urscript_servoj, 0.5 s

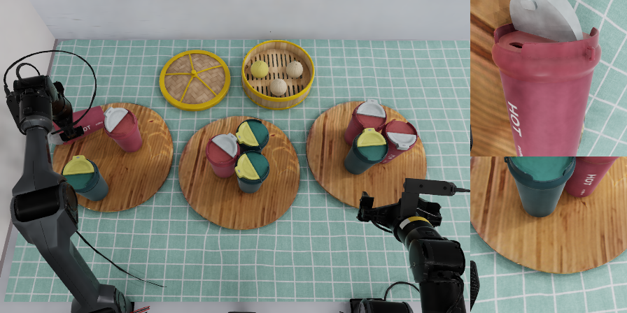R joints -5 46 -41 -1 49 1, 229 -316 222, 67 -10 -74, -9 -99 5, 99. L joints 15 122 -113 5 69 -103, 471 466 132, 25 17 -95, 84 45 30, 99. Camera 6 1 969, 39 2 -92, 2 -100 -1
servoj([-0.0852, 0.8004, -0.7168, -0.0170, 0.8546, 0.0209]) # right
rq_move(2) # right
servoj([0.2631, 2.1248, -1.9696, 0.0821, 1.2085, -1.7961]) # left
rq_move(1) # left

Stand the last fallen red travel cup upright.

rq_move(1) # right
servoj([0.2651, 2.1403, -1.9857, 0.0976, 1.2319, -1.7976]) # left
rq_move(0) # left
